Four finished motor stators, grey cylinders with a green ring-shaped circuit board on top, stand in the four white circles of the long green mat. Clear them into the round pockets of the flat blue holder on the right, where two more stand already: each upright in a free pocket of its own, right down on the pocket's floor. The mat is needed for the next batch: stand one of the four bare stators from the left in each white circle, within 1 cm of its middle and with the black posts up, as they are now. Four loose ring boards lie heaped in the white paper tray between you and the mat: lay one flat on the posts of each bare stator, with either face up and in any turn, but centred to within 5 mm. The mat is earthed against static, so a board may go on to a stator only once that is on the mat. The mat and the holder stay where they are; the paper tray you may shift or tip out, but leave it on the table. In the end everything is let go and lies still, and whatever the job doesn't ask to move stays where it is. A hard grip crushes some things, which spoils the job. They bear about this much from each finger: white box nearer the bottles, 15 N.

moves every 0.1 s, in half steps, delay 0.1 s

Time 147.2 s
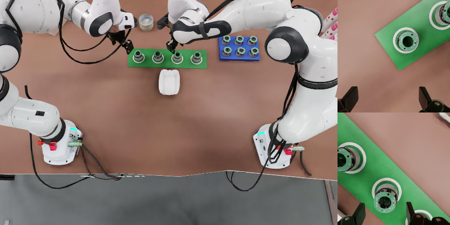C572 R511767425501600498570500571063e595649361 L439754416500600500582500443085e380622336

R506490485
R505492491
R506496495
R506500498
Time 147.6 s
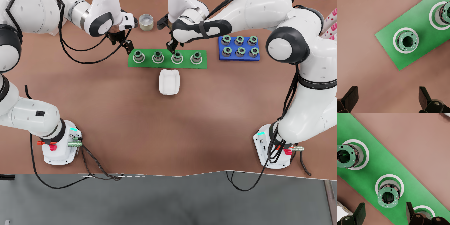C572 R511765423501600496570502571063e596648360 L439754416500600500582500443085e380622336

R505504496
R502504499
hold
hold
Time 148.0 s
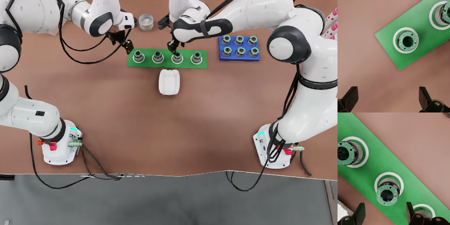C572 R512766422501600495570503571063e596648360 L439754416500600500582500443085e380622336

R496500501
R497500502
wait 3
R503490498503500500522
R509480493503500500522
R522460480502500499521
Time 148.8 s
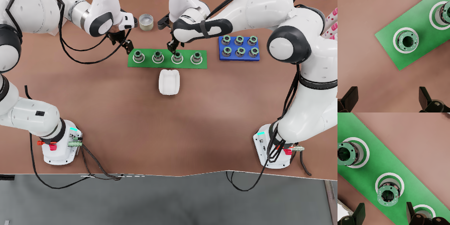C572 R512765422501600495570503571070e597647360 L439754416500600500582500443085e380622336

R532444469500500500509
R537436466
R543434464
R539448469
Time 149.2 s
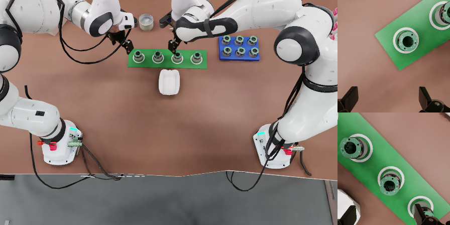C572 R514758419500600496570503571085e599642356 L439754416500600500582500443085e380622336

R534460473
R523478481
R516490488
R509498493
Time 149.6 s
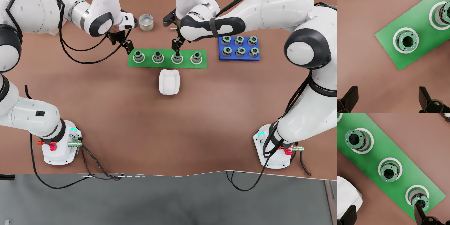C572 R518752416500600497570503571085e603637351 L439754416500600500582500443085e380622336

R506500495
R505498496
R503498498
R503498498
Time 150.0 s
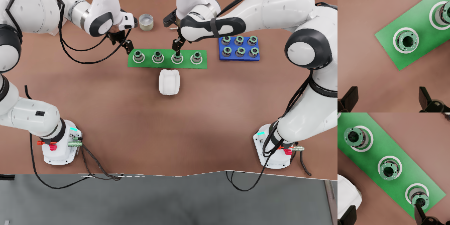C572 R519752416500600496570503571085e603637351 L439754416500600500582500443085e380622336

hold
hold
hold
R498496501
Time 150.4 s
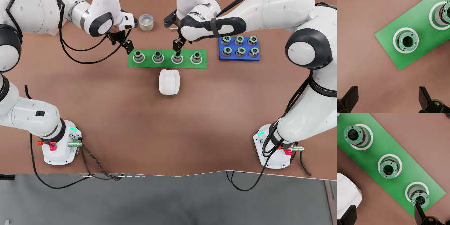C572 R519752415501600495570503571085e603637351 L439754416500600500582500443085e380622336

R497496502
R497498502
R497498502
hold
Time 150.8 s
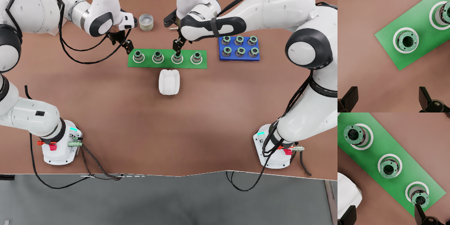C572 R519752415501600495570503571085e603637351 L439754416500600500582500443085e380622336

hold
hold
hold
hold
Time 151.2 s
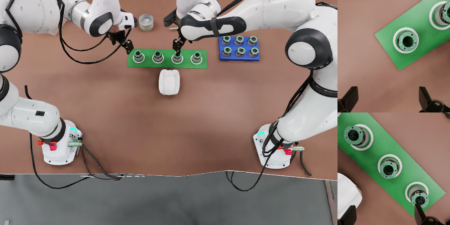C572 R519751416501600495570503571085e603637351 L439754416500600500582500443085e380622336

hold
hold
hold
hold
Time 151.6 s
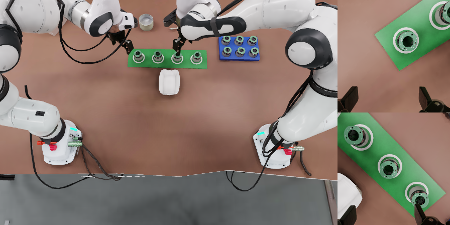C572 R519751416501600495570503571085e603637351 L439754416500600500582500443085e380622336

done
